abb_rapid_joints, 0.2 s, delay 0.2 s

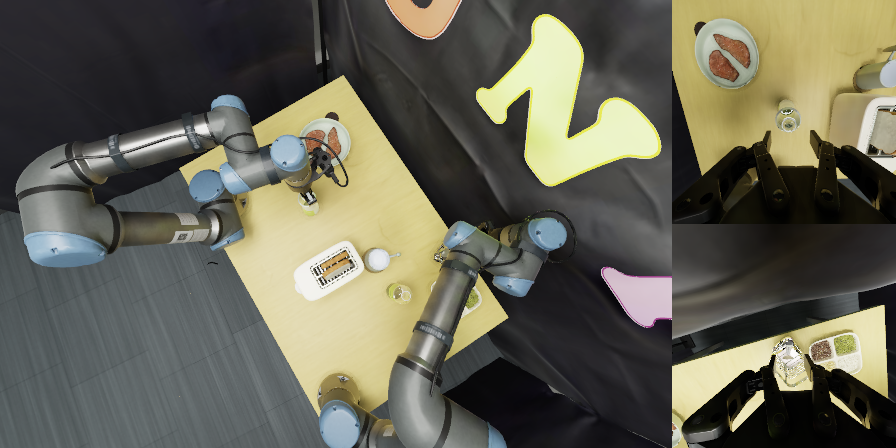R joints -62 -121 -72 -76 91 42, 681 -207 180, 0 1 -100, -26 -97 -1, 46. L joints -102 -63 -122 -85 90 -12, 262 231 257, 0 0 -100, 0 -100 0, 61. Camera 224 -31 1158, 8 13 -99, 86 -51 0
T_ROB_R: MoveAbsJ [-62.2,-121.5,-72.5,-75.7,90.6,42.0], vmax, fine, tool0;
T_ROB_R: g_MoveTo 45.6;
T_ROB_L: MoveAbsJ [-101.6,-62.9,-122.2,-84.9,90.2,-12.3], vmax, fine, tool0;
T_ROB_L: g_MoveTo 60.5;

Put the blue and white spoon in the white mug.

T_ROB_R: MoveAbsJ [-62.5,-123.3,-73.7,-72.8,90.6,41.7], vmax, fine, tool0;
T_ROB_R: g_MoveTo 45.2;
T_ROB_L: g_MoveTo 60.0;
